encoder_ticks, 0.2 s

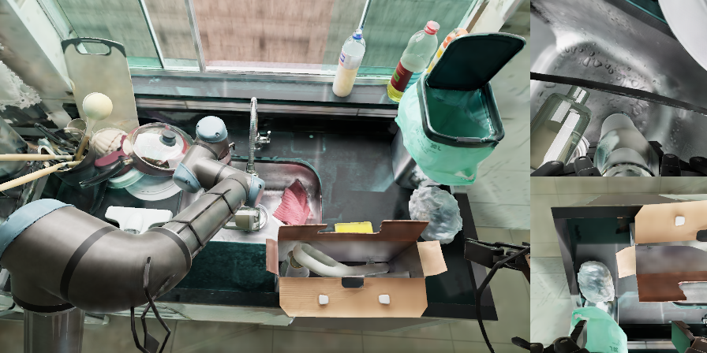R joints 45 -127 110 -94 -71 -40, 366 -359 583, 47 -2 -88, 2 100 -1, 87. L joints 69 -48 88 -130 -90 39, 683 178 127, 0 0 -100, 87 50 0, 55. Camera 185 15 1135, 47 2 -88, 5 -100 0
2562,598,3302,978,1236,1590,87,2832,1499,3052,573,1023,2492,55

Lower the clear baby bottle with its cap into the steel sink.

2562,598,3302,978,1236,1590,87,2832,1499,3051,574,1023,2492,76
